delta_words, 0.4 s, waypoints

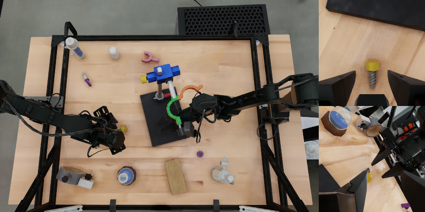R 4 813 100, -90 25 -35, -40 -80 45, 36. L -167 891 101, 31 93 16, 45 0 -89, 49. Camera 949, -1 98 21, 100 1 0

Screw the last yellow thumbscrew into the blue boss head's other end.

R left 39 down 3 away 6 tipaway 1 ccw 2 tipleft 3 open 1 L open 1
